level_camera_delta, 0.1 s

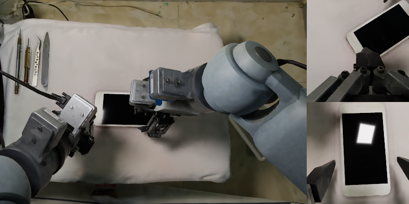R 22 662 105, -42 91 1, 2 0 100, 88. L -72 626 88, 31 83 46, 83 0 -56, 0. Camera 701, 8 98 18, 100 -8 0

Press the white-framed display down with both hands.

R508501500500500500459 L507514508497500502500
